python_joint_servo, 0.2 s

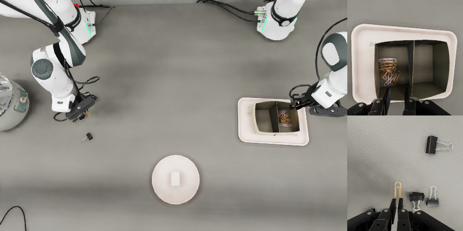R joints -5 13 16 -145 -12 157 -18, 448 -419 56, 1 -2 -100, 65 -76 2, 8. L joints -9 4 10 -140 -20 141 17, 482 498 141, 0 -21 -98, 0 -98 21, 27. Camera 835 42 1035, -34 -4 -94, -1 100 -4
right.servo_j([-0.088, 0.229, 0.277, -2.528, -0.210, 2.746, -0.310])
right.gripper.move(0.008)
left.servo_j([-0.165, 0.063, 0.182, -2.435, -0.349, 2.456, 0.293])
left.gripper.move(0.027)

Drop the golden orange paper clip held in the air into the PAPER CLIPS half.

right.servo_j([-0.114, 0.198, 0.303, -2.553, -0.159, 2.735, -0.366])
right.gripper.move(0.000)
left.gripper.move(0.026)
